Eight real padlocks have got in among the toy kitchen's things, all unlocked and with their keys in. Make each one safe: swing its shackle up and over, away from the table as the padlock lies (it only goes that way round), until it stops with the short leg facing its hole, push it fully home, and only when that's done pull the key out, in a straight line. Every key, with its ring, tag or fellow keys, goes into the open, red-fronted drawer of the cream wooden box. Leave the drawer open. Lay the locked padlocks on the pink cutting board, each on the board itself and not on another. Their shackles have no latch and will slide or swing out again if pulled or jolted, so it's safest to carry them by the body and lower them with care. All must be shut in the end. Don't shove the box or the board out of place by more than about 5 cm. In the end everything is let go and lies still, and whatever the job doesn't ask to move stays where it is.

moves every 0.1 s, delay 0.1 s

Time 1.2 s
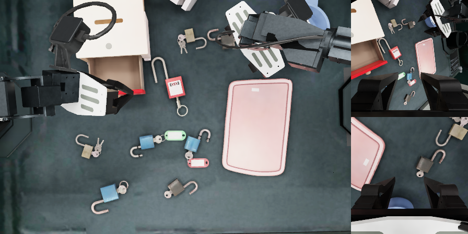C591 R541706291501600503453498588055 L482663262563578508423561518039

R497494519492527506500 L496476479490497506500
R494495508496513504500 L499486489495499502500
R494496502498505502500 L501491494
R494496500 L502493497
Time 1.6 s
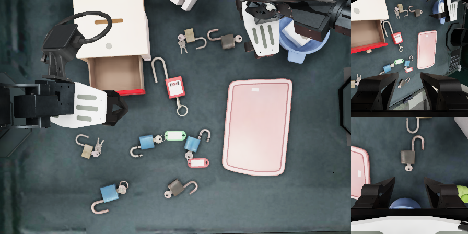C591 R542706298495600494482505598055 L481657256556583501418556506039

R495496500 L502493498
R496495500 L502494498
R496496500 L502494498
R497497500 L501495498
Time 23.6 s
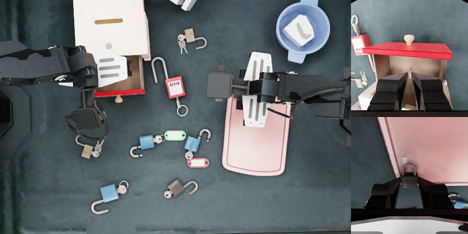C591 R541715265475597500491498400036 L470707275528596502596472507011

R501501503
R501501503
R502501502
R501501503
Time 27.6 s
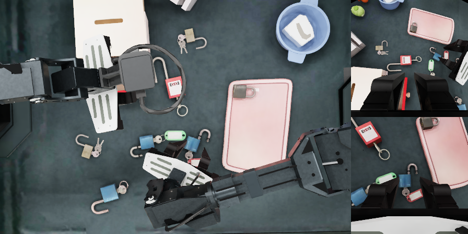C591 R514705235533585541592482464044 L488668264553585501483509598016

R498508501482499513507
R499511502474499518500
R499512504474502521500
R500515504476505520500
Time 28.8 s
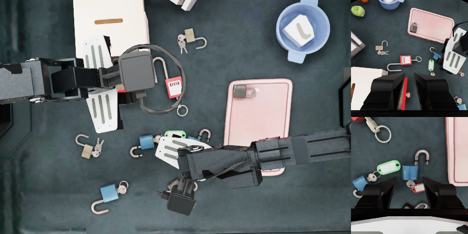C591 R513714233498600500595502469051 L488668264553585501483509598016

R505515506500502496500
R505515506501502496500
R505515506501502496500
R505514506501502496500
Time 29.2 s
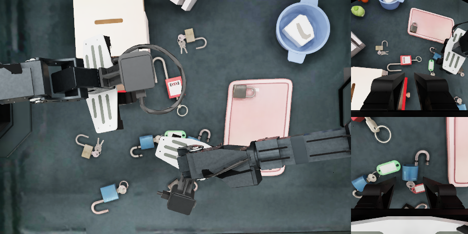C591 R513715233499600500595501470051 L488668264553585501483509598016

R504511505500502497500
R503507503
R502504502
R501503500
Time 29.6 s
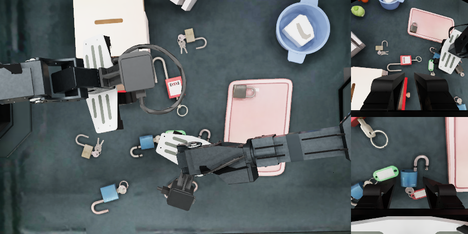C591 R514717234501600500595499468051 L488668264553585501483509598016

hold
hold
R501501500500500500460 L500499499498497500522
R501501501500500500460 L501498499496495499523
R502501499500500499462 L502495497493489498513
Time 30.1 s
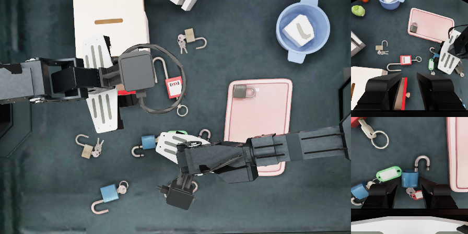C591 R513717234501600500595499468033 L488668264553585501482510598031

R501501498500499499472 L503492495489484497500
R501501498500499499472 L504488493486480496500
R500501499500500500472 L505485491483477494500
R499495498 L505484489480474494500
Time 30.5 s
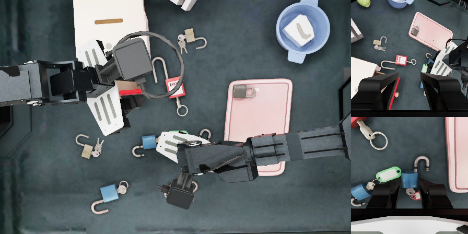C591 R514717235501600500595499468029 L489666263556583501462525589038

R499489498 L505484488478472494500
R498476499 L505483488477472494500
R494462499 L506483489476473494500
R491448499500496505490 L507484489476474494500
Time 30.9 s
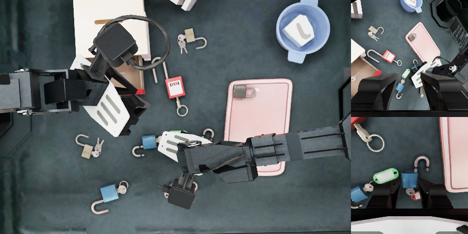C591 R516716235505600501594495467029 L491660259562578499438550560038

R490439501500493508490 L508486489476474494500
R489437507502480514490 L510491489478477495500
R488438512504469519490 L512495489480480496500
R487444517509458523490 L514500492484485497500
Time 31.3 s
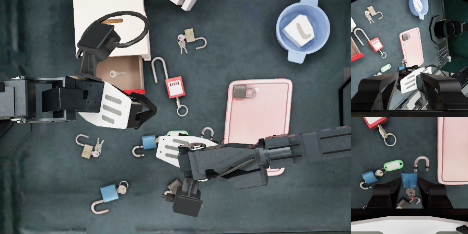C591 R514700236499600502599502483029 L494656256569573497429568519038

R489454522513451525490 L515506494487488498500
R491462523518448525490 L514509496492493499500
R491465522521448525490 L511509497496496500500
R494467518525448524490 L507508498
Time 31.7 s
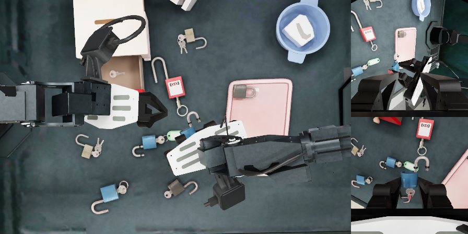C591 R510687242469595507585524547029 L498657254572570496430572499038

R497467516528449524490 L505507499
R501468512530453522490 L503505500
R502471510531457521490 L502504500
R502476506524469516490 L502504500
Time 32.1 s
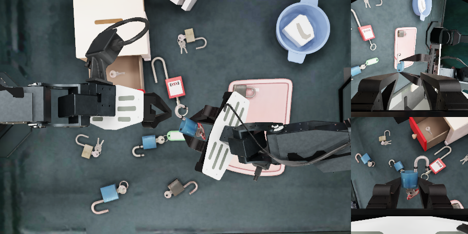C591 R510678247438578507525512596029 L500658254572569496430572498038

R501481503516479512490 L501503500
R501488502509489507490 L502503500
R499491502504496504490 L501502500
R498493501502499503490
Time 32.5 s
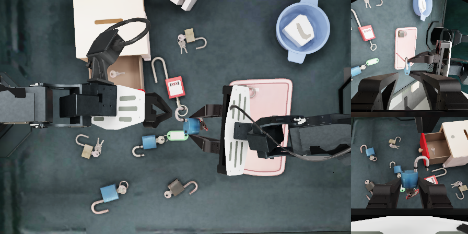C591 R511675248430572505508501600029 L500659254571570496430571498038

R498493501501499503490
R498493500
R498492500
R499495501
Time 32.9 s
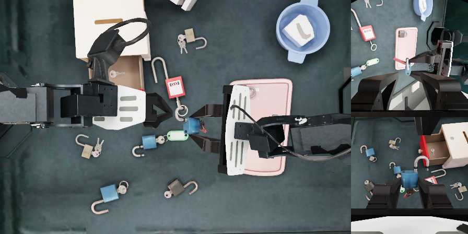C591 R511674248430571505507500600029 L500659254571570496430571498038

R499496501
R499497501
R499498500
hold
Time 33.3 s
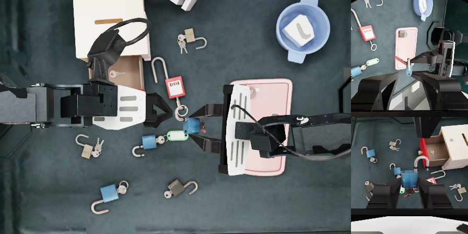C591 R511673248429570505507500600029 L500659254571570496430571498038

hold
hold
hold
hold
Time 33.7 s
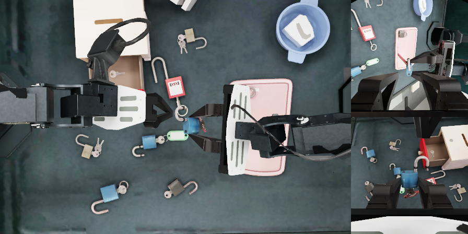C591 R511673248429570505507500600029 L500659254571570496430571498038

hold
hold
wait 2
L506507499500500500494
L513513498500500500494
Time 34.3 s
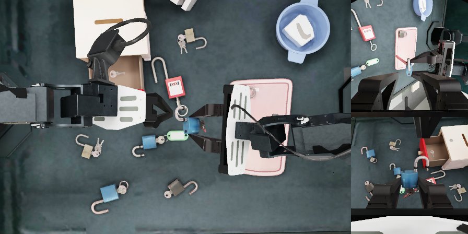C591 R511673248429570505507500600029 L501659254571570496430571498037

L516518497500500501489
L517517498500500500489
L513513499500500500489
L509508499500500500489
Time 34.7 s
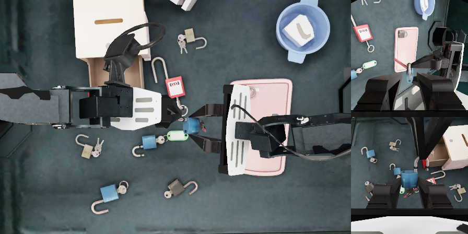C591 R511673248429570505507500600029 L506665254571570496430571498024

L504503499500500500489
L501501500500500500491
L501500499502503500493
L500500499505506500495
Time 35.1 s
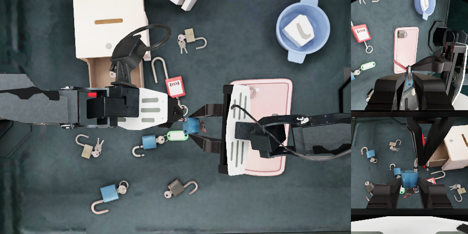C591 R511673248429570505507500600029 L507666253571570496429571498008

L501498499517518498495
L501496500528529497500
L502496498537537497500
L502496497542542497500
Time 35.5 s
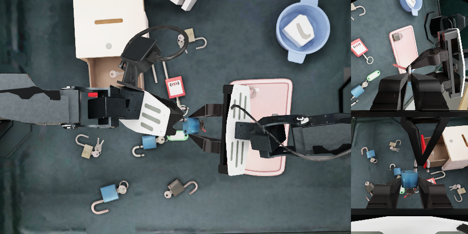C591 R511673248429570505507500600029 L508665253571570496435568535002

L502496496545545496504
L501497495545545496500
L500498495545545496500
L500498494545545496500
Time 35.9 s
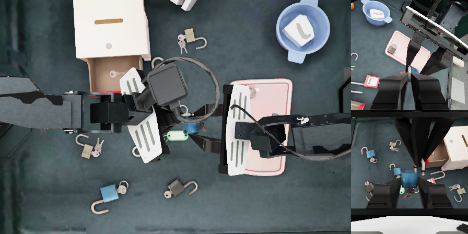C591 R511673248429570505507500600029 L509664251571571496475530592002

L499499494545545496500
L498500494545545496500
L497501494545545496500
L496502495544545496500
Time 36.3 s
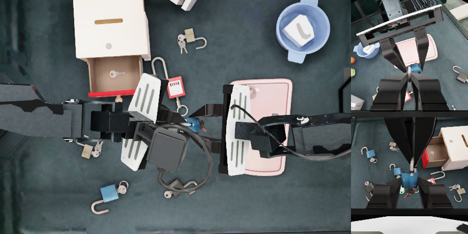C591 R511673248428570505507500600029 L508665248570571496540465585002

L495503496543544496500
L494504497542543495500
L494503499537538495500
L494502500533534496500
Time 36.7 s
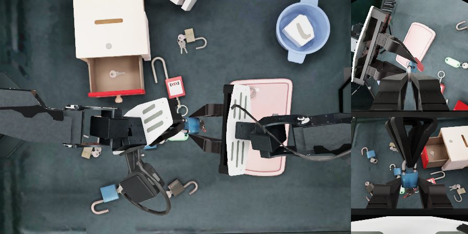C591 R511672248428570505507500600029 L507667247570572497569434530002

L494501500524525497500
L495501501517518498500
L498501500509509498500
L499504499504505500500
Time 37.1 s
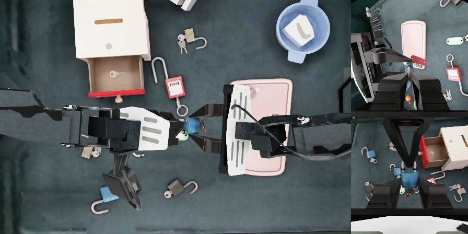C591 R511673248428570505507500600029 L506668248570571497571430489003

L501505499502502500504
L502507499
L503507499
L503507499
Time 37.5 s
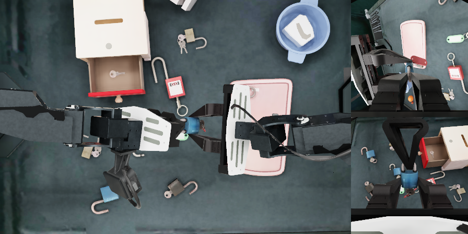C591 R511673248429570505507500600029 L507669248570571497570430486003

L502505499
L501504498
L501504499
L501503499
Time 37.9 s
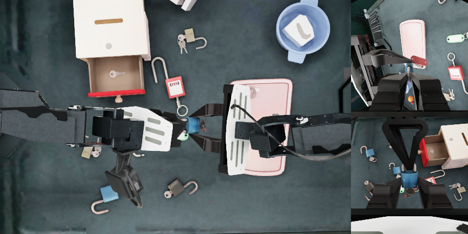C591 R511674248429571505507500600029 L508669248570571497570430485003

R499498500 L501503498
R499498500 L501503498
R499498500 L501503499
R498497500 L501503499
R499498500 L501503499
R499498500 L501502499
R498498500 L500503499
R498497500 L501503498
R499498500 L501503499
R499498500 L501502499
R498497500 L501502499
R498497500 L501502499500501500534
R499498500 L501502499500501500534
R499498500 L500501499499500500522
L499501500499500500505
hold
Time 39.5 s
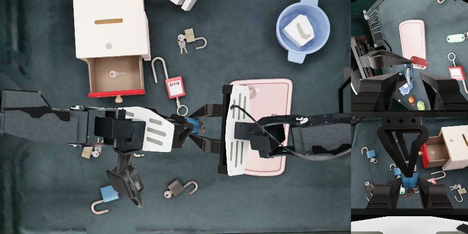C591 R511673248429570505507500600029 L508670248570571497570430484036

hold
L498501500
L496498502
L493494502
R500499500498502500490 L487488502
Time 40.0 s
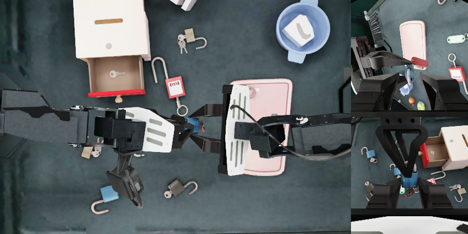C591 R511673248429570505507500600029 L508670247570571496570430484036

R500499501496504500490 L482482503
R500499501483517502490 L483480505498496504500
R499498502471530504490 L487481507496494507500
R499498502463538506490 L494483507495492508500
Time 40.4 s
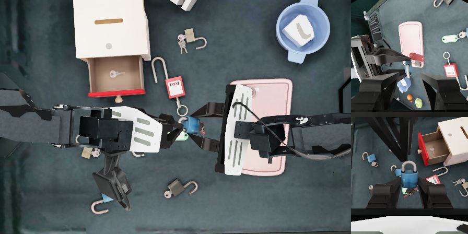C591 R511673248429570506527519594029 L502665248566575497574434487036

R500499501459540507490 L499484508495492508500
R500499500457540508490 L501489506496494505500
R502502500457540507490 L501496505498497503500
R503503500456540506490 L501499502
